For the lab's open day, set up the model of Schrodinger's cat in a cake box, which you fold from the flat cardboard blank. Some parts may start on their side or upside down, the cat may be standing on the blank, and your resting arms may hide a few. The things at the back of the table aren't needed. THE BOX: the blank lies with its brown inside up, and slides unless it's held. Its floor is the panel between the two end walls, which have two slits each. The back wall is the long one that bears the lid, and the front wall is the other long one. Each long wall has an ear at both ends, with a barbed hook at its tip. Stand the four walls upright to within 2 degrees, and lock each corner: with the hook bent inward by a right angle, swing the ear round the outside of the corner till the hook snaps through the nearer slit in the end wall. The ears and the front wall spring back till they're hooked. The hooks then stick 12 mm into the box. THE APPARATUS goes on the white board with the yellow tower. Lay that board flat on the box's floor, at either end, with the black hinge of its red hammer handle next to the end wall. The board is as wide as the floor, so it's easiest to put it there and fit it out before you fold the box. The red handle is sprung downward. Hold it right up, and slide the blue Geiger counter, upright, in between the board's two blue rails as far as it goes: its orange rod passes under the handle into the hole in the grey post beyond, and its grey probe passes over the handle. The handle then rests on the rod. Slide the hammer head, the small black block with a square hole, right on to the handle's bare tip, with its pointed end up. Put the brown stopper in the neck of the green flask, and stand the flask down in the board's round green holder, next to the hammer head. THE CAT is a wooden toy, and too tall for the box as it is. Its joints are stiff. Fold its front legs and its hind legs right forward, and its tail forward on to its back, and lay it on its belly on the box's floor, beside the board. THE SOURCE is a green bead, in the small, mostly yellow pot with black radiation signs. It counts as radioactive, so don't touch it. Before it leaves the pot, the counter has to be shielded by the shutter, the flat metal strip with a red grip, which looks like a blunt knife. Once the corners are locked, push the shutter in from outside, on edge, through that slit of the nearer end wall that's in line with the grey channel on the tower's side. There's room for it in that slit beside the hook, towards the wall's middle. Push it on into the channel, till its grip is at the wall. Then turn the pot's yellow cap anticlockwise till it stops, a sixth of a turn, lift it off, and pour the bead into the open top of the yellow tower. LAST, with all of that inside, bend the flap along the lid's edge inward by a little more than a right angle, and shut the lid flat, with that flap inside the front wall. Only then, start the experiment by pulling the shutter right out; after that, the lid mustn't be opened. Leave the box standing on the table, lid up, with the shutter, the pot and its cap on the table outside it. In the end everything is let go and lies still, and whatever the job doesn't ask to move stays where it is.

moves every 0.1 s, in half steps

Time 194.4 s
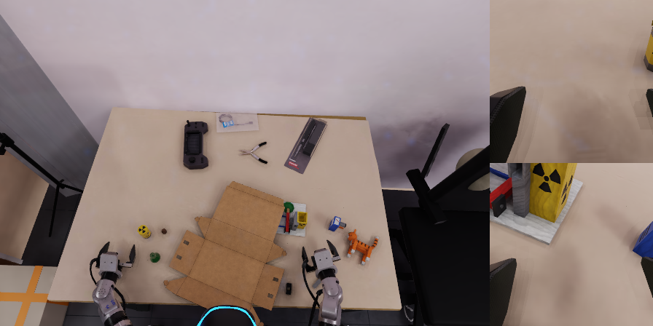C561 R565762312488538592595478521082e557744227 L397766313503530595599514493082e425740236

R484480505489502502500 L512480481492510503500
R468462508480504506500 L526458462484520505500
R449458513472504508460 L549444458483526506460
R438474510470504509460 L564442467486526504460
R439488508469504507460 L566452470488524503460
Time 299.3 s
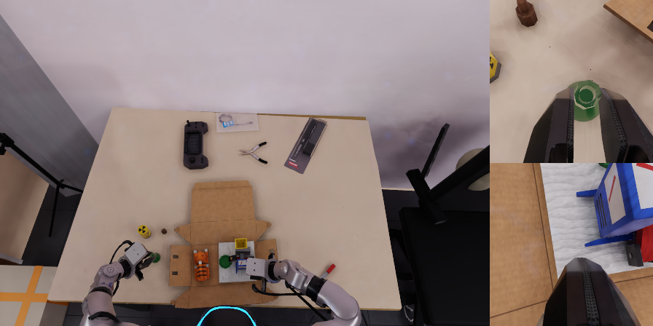C561 R510765287443582506510500600000e565706257 L427764303551571548569499428017e417701251

hold
hold
hold
hold
L499474503
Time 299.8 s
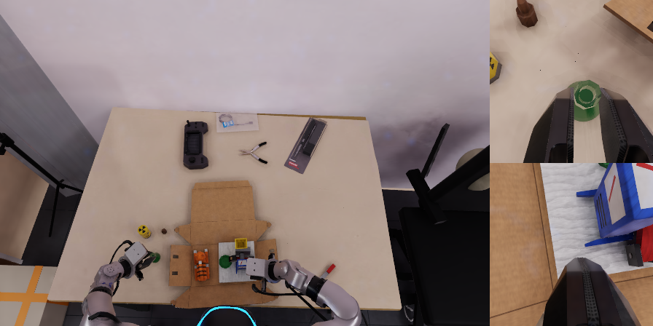C561 R510765287443582506510500600000e565706257 L426764303551571549569500428017e417700251

L498448501499502498490
L493418500497510495490
L492406498493518493490
L515404505494524490490
L543410509494526490490
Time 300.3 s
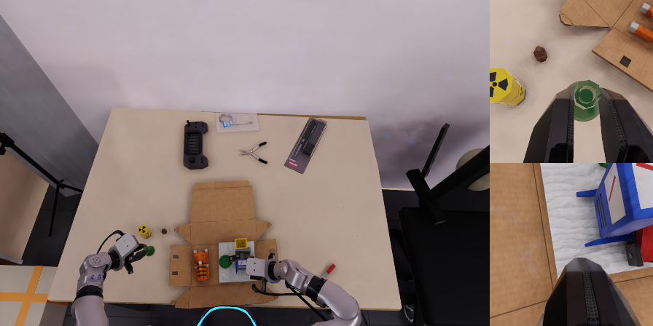C561 R510765287443582506510500600000e565706257 L427745305559569543561497421017e416695246

L570440506495526492490
L580466504495524496490
L584482502496522498490
L588486502499522498490
L591490498501522497490
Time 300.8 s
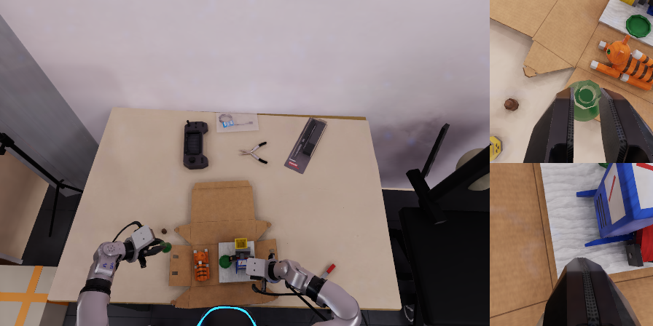C561 R510765287443582506510500600000e565706257 L443738305567567531547493412017e417693248

L591494495499522498490
L590496493502522499490
L593498491502522499490e506504520
L591498488502522499490e507506522
L591504488506524501490
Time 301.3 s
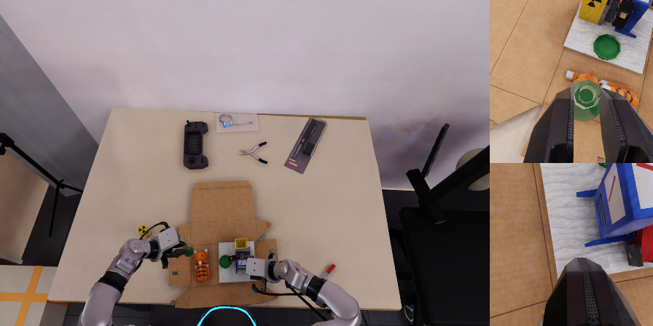C561 R510765287443582506510500600000e565706257 L461739303571568520534492406017e419693252

L590508489508524502490
L582520484506524501490
L575532484504522502490
L570542484507522503490
L555536489506518501490
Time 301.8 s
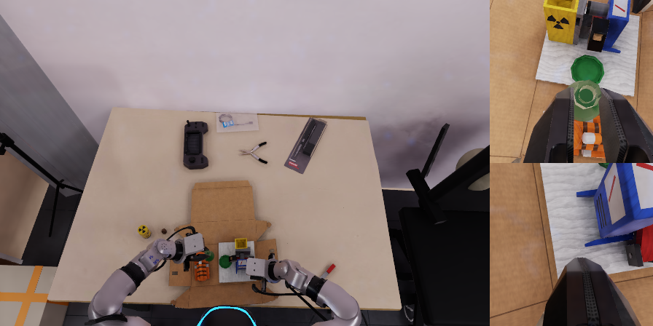C561 R510765287443582506510500600000e565706257 L476746300571570510519495402017e423694260

L544534491506516501490
L537534496504512502490
L533534496504512502490
L522522498504508502490
L518516498506506501490
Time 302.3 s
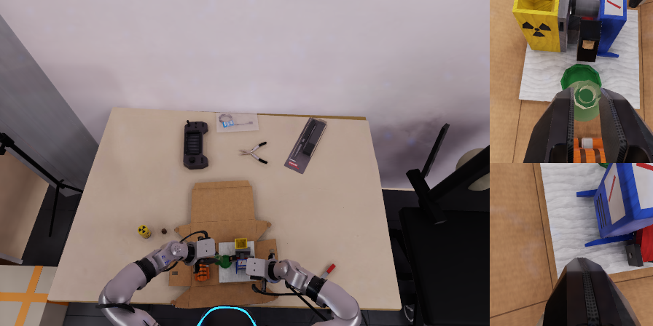C561 R510765287443582506510500600000e565706257 L483754299570571506511498401017e427697265

L518516498503506501490
L518518496503508501490
L516514499503506501490
L513512499
L515512498502504499490
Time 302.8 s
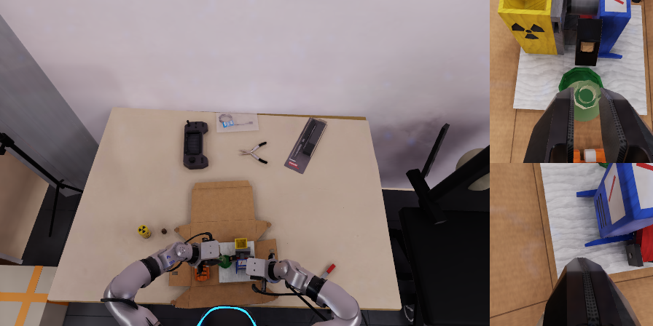C561 R510765287443582506510500600000e565706257 L485757299569572505508499400017e428699267

L515512498500506500490
L515510498502506499490
L511506498e501512502
L506500499
L507494500
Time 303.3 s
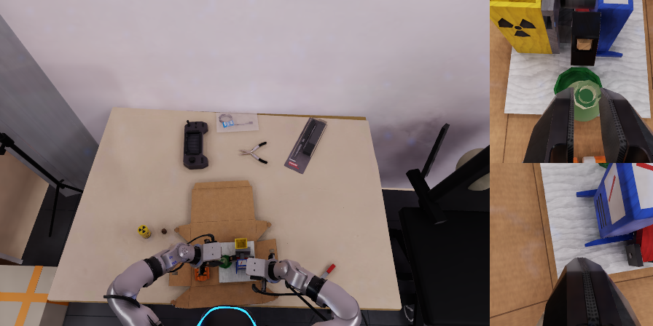C561 R510765287443582506510500600000e565706257 L486760298569572504507499400017e429701268

L508490502
L507494500
L507494500
L506496499
L505498497
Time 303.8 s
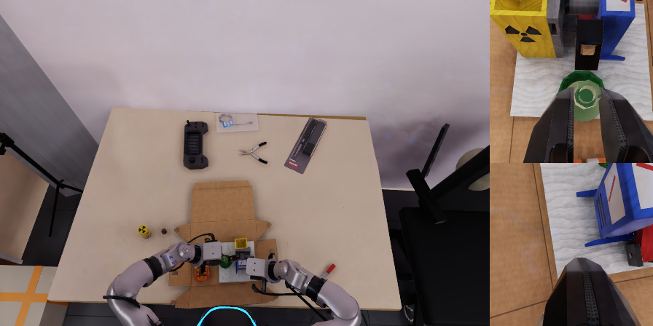C561 R510765287443582506510500600000e565706257 L486759299570572505507500400017e429701268

L503500498
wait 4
L506504499499500503490
L512506500
L512508500
L507508503
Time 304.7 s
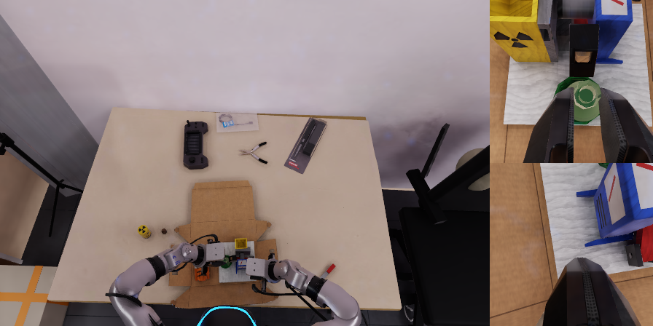C561 R510765287443582506510500600000e565706257 L488760298569573503505499400017e430702269

L502508503
L501510502
L500510504
L499508503
L498506504
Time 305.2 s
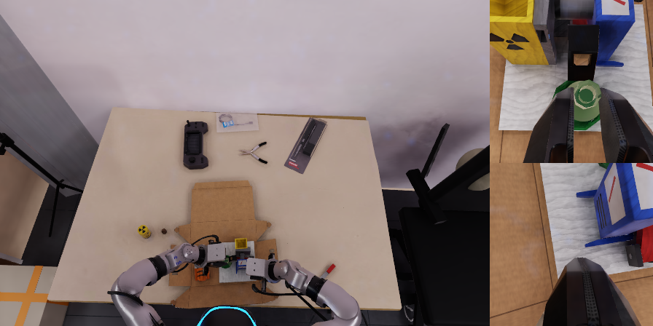C561 R510765287443582506510500600000e565706257 L489762298570572503505499400017e431703270

L497506502502498503514
L497506502502498503512
L496504500499498503509
hold
hold
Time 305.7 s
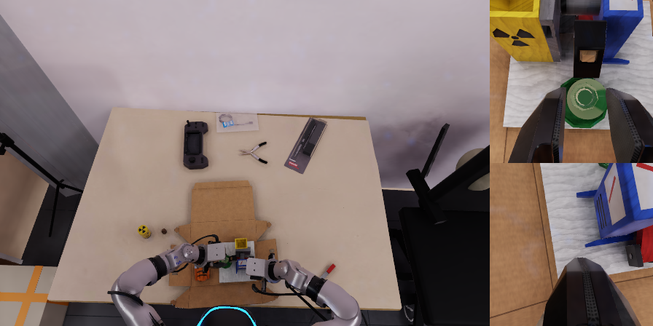C561 R510765287443582506510500600000e565706257 L489762299569573505506500400027e431703270

hold
hold
hold
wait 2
L501498502500500500479
L504498502500500500479
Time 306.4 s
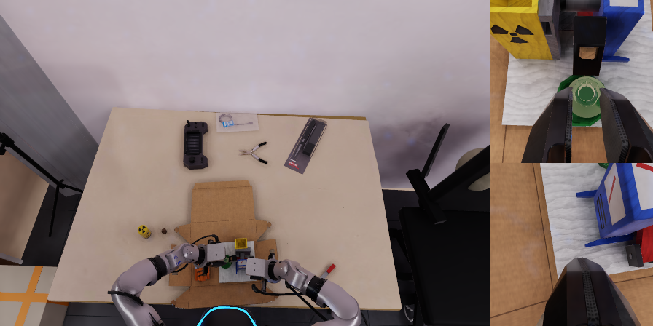C561 R510765287443582506510500600000e565706257 L488763299568573504506500400018e431703270

L504500502500500500489
L503500501500500500490
L503500501500500500490
L503500501499500498490
L503502501
L503506501
L502506499
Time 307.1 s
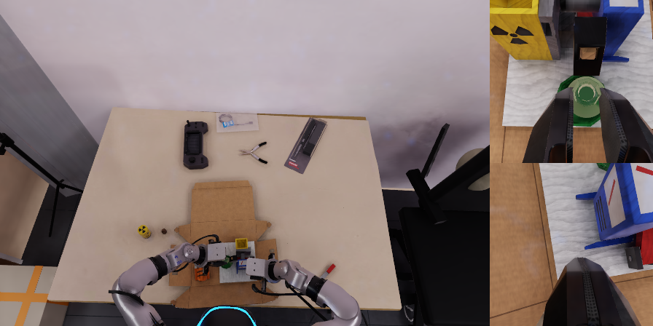C561 R510765287443582506510500600000e565706257 L489763298568573503506499400017e431703270

L500504500
L500504500
L500504500
L500504500
L497504499
L497504499
L498504501
L498504501
L497504499
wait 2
L500500500
L500498500
L498498501
